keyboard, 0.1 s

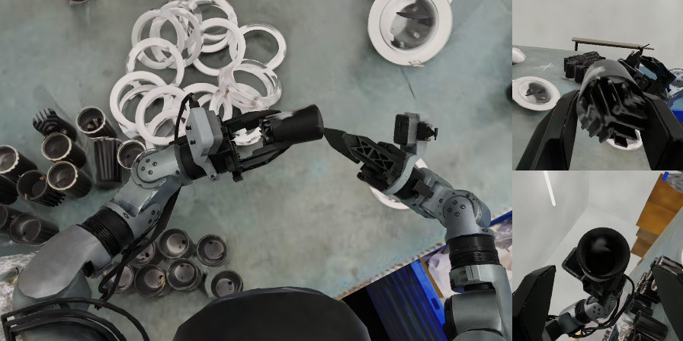R 110 553 205, -83 -37 42, -18 89 43, 70. L 30 536 207, 94 -16 29, 28 -9 -95, 40. Camera 738, 0 96 27, 100 0 0

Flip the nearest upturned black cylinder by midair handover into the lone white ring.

L> x40
